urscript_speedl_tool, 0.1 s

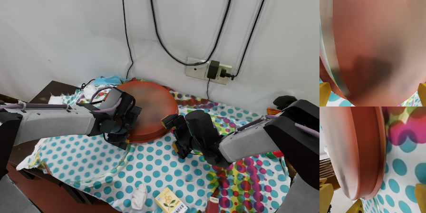R 38 622 421, -56 58 60, 38 81 -44, 89. L -103 608 440, 24 83 51, 36 -56 75, 94. Camera 674, 0 75 66, 100 0 0

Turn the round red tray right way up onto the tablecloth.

speedl(in_tool([-0.003, -0.001, -0.003, -0.01, -0.02, -0.02]), a=5) # right
rq_move(12) # right
speedl(in_tool([0.001, 0.005, -0.003, -0.04, -0.01, -0.01]), a=5) # left
rq_move(0) # left
